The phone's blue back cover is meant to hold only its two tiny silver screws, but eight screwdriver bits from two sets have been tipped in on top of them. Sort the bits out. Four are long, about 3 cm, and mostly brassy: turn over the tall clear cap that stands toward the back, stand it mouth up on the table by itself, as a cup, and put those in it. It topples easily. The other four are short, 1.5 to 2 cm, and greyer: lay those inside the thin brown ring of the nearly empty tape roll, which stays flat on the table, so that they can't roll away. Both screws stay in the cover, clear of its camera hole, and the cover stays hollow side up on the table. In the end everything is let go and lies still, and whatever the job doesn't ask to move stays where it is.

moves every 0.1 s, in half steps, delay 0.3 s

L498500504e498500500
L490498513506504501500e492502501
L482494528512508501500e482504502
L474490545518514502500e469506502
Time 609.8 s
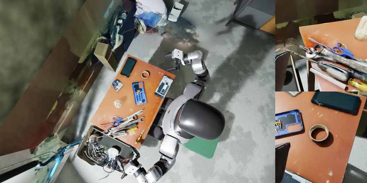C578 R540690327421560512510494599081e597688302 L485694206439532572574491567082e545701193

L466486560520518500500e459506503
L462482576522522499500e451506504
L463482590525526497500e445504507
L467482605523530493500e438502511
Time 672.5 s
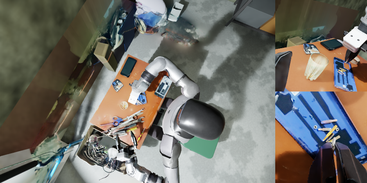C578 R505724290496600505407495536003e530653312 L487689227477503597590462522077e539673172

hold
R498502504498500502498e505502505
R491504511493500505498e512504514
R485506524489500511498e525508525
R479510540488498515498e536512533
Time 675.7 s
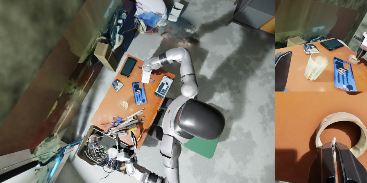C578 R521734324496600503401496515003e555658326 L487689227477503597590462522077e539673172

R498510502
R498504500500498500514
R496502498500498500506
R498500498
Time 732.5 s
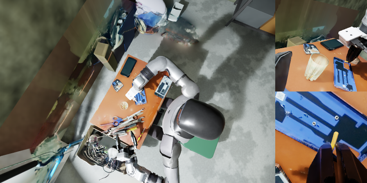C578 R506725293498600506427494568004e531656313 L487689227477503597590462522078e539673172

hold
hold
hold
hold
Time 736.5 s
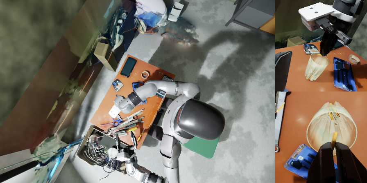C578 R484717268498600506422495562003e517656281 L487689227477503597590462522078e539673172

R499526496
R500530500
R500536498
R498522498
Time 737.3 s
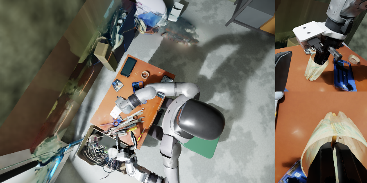C578 R484726267498600505422495563003e518663279 L487689227477503597590462522078e539673172

R500504498
hold
R502490498
R502478498
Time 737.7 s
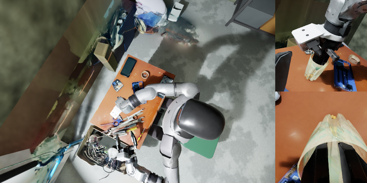C578 R483727267497600506422494562006e518663278 L487689227477503597590462522078e539673172

R503470494
R503468492
R503466492
R503464494
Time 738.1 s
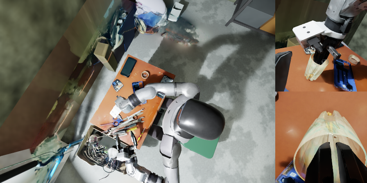C578 R483723268497600507422493562005e518661279 L487689227477503597590462522078e539673172

R505466495
R505474495
R503474494
R503470492
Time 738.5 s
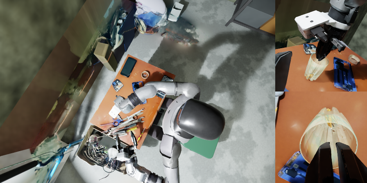C578 R483718268497600507422493562005e517657280 L487689227477503597590462522078e539673172

R502472496
R504478497498502498525
R502482496498502498525e500476498
R500488498498502500514e500480496
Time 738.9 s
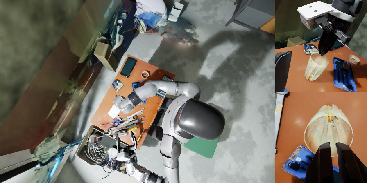C578 R483713268497600506421493562005e517654281 L487689227477503597590462522078e539673172

R502496498
hold
hold
hold
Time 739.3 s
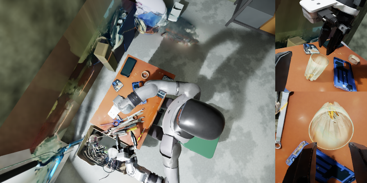C578 R484711267498600506422495562030e517652280 L487689227477503597590462522078e539673172

hold
R500500500498500500500e500500504
R504504502492500497500e500504516
R511510507483500494500e502510536
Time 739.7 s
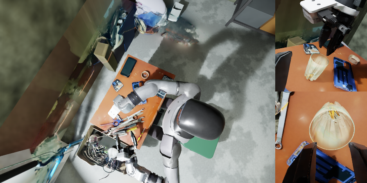C578 R484711267498600505422495562030e517652281 L487689227477503597590462522078e539673172

R517514512473500491500e505518557
R520514517466500494500e511524572
R522512517462500497500e522532581
R521506527460502501500e533536591
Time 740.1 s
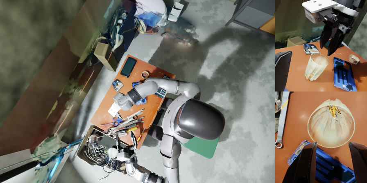C578 R485713270502600498423503564030e518654287 L487689227477503597590462522078e539673172

R520498535461502509500e547538592
R520490551464502516500e563538594
R524484563471504523500e578534590
R527478574480506528500e589530581
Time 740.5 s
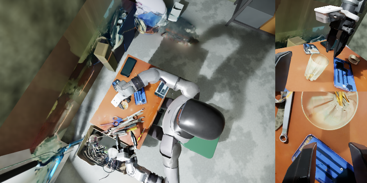C578 R491716279502596473428520566030e526660305 L487689227477503597590462522078e539673172

R533472577490504529500e594522568
R536466585502504531500e598512556
R540464583512502530500e595502544
R544464572517498526500e589494531
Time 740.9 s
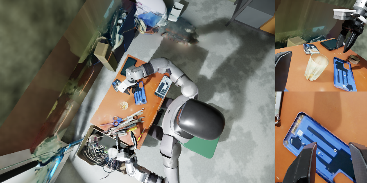C578 R498715294489593464430518569030e541665319 L487689227477503597590462522078e539673172

R540462565521498523500e578488522
R534466549520496519500e563486514
R526470535518494514500e547488508
R514478520513494510500e528492503
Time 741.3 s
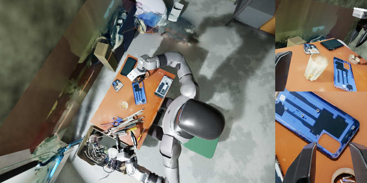C578 R507711309478594475431503572030e556665325 L487689227477503597590462522078e539673172

R503484508507496507500e512496501
R498492502
R498494500
R498496500
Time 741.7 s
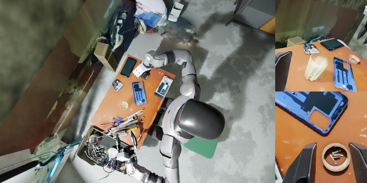C578 R510709313475595481429496570030e562663326 L487689227477503597590462522078e539673172

R498496500
R498496502
R498496502
R498496500
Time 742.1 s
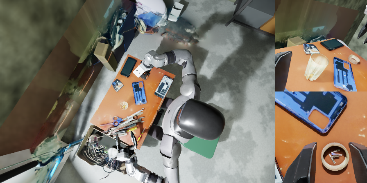C578 R510709313475595481429495570030e562663326 L487689227477503597590462522078e539673172

hold
hold
hold
hold
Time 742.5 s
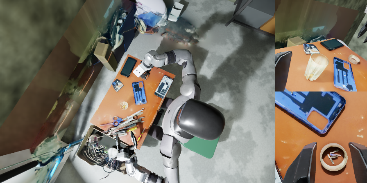C578 R510708313474595481429494570030e562663326 L487689227477503597590462522078e539673172

hold
hold
hold
hold
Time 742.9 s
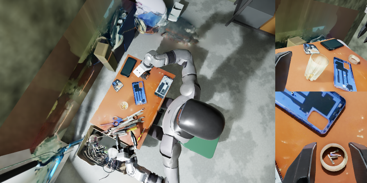C578 R510708313474595481429494570030e562663326 L487689227477503597590462522078e539673172

hold
hold
hold
hold
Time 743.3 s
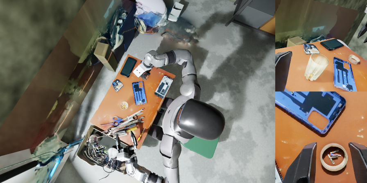C578 R510708313474595481429494570030e562663326 L487689227477503597590462522078e539673172

hold
hold
hold
hold
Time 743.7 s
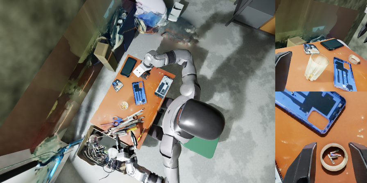C578 R510708313474595481429494570030e562663326 L487689227477503597590462522078e539673172

done
